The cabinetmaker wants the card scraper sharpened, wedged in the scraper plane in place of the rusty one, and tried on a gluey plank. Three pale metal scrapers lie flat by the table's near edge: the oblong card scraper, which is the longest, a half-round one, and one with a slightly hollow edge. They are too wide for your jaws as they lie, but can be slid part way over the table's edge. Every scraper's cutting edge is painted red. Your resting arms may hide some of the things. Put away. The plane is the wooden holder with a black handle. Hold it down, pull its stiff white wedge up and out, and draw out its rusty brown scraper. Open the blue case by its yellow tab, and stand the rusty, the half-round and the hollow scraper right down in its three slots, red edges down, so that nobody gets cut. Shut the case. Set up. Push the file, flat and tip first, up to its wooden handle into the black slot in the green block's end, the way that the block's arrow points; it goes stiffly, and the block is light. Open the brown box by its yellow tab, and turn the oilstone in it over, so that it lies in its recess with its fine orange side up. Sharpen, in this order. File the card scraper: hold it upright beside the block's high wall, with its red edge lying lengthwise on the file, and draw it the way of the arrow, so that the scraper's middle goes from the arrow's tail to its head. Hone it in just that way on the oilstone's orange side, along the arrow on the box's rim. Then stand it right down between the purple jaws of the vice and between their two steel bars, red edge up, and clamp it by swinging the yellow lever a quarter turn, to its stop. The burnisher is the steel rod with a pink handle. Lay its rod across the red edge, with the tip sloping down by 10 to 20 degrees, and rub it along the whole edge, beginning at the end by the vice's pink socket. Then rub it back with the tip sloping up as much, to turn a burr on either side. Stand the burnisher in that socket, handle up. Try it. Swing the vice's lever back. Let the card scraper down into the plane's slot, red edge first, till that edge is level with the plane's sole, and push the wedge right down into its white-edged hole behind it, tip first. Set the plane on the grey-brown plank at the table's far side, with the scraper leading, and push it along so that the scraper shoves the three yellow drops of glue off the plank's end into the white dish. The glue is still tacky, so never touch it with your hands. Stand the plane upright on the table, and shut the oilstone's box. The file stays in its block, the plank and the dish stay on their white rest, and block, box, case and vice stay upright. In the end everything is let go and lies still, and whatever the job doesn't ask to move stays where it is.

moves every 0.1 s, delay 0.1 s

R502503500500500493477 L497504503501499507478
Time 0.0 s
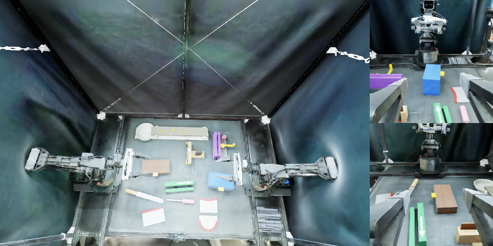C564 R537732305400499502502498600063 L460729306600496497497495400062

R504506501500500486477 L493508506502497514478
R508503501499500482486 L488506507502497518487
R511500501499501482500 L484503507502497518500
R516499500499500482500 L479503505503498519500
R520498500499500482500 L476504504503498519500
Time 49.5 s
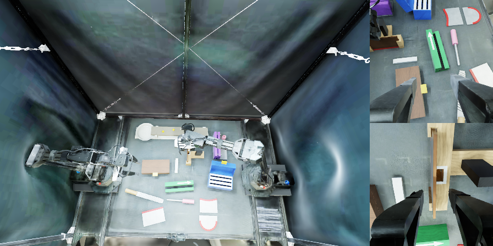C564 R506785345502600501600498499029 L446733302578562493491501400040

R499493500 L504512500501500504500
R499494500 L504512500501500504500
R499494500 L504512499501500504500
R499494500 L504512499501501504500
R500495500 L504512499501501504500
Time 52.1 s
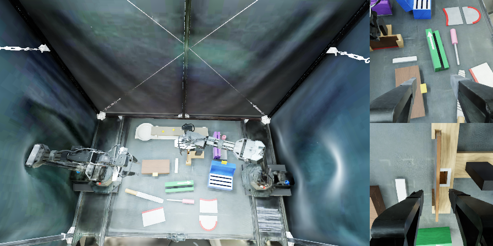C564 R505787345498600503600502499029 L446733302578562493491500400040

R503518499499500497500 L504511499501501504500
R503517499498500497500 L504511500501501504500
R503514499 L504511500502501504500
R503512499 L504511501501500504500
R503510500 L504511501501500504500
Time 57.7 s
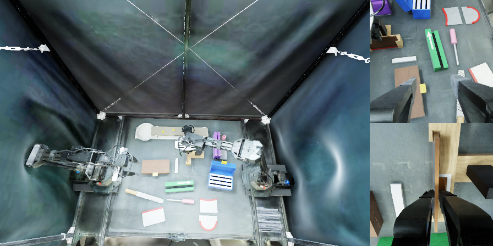C564 R505791345499600502600501499004 L446733302578562493491500400040

R501506501 L504511500502501504500
R501506501 L504511500501500504500
R500507500 L504511500501500504500
R501506501 L504511499501501504500
R501506501 L504511499501501504500
R501506501 L504511500501500504500
R501506501 L504511500502500504500
R501506501 L504511500502501504500
R501506500 L504511499501501504500
R501505501 L504511500501501504500
R501506501 L504511500501500504500
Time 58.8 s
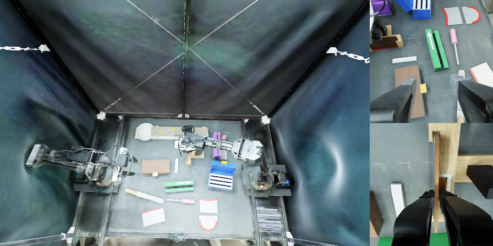C564 R505791345499600502600501499004 L446733302578562493491500400040

R501506501 L504511500501500504500
R501506500 L504511500501500504500
R500506500 L504511500501500504500
R501505501 L504511500501500504500
R500505500 L504511499501501504500
R501506501 L504511500501501504500
R500497500 L504511499501501504500
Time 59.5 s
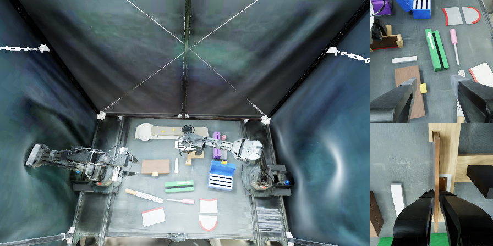C564 R505791345499600502600501499004 L446733302578562493491500400040

R501487501 L504511500501500504500
R500480501 L504511500501500504500
R499473501 L504511500502500504500
R498467501 L504511500501500504500
R497463502 L504511499501501504500
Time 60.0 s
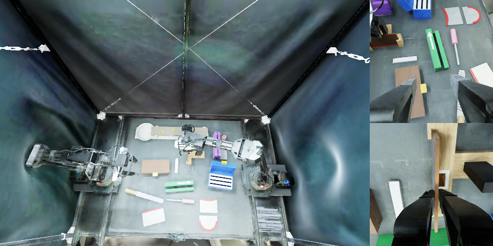C564 R506788344502600501600498499004 L446733302578562493491500400040

R497456501 L504511499501501504500
R497450502 L504511499502501504500
R502448492500493502497 L504511500502501504500
R508451482500487502497 L504511500501501504500
R513463472499481501497 L504511499501501504500
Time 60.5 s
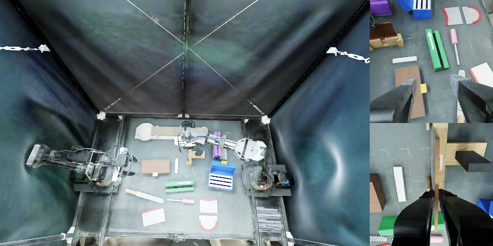C564 R507773344503600501600497502004 L446733302578562493491501400040

R516474464499478501497 L504511500501500504500
R521485461498476499497 L504511500501500504500
R523488462498476499497 L504511499501500504500
R525491464498476499497 L504511500501500504500
R526492465498476499497 L504511499501501504500
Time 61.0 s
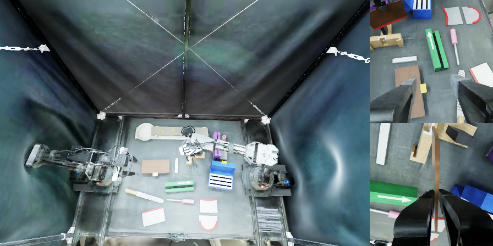C564 R515765331504600500594497535004 L446733302578562493491500400040

R527494467498476499497 L504511499501501504500
R528495468498476498497 L504511499502501504500
R530496469498476498497 L504511500502501504500
R530497470498476498497 L504511499501501504500
R532499472498476498497 L504511499501501504500
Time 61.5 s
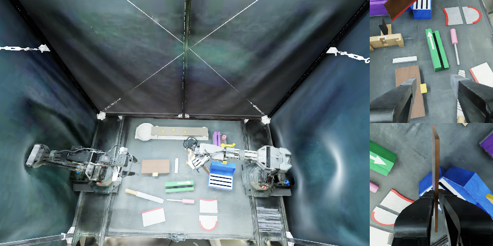C564 R526764318506600499575496566004 L446733302578562493491500400040

R533500474497476498497 L504511499501501504500
R533501475497476499497 L504511500502500504500
R534502476497477498497 L504511500502500504500
R535505477497477498497 L504511500501501504500
R534506479497477498497 L504511499501501504500
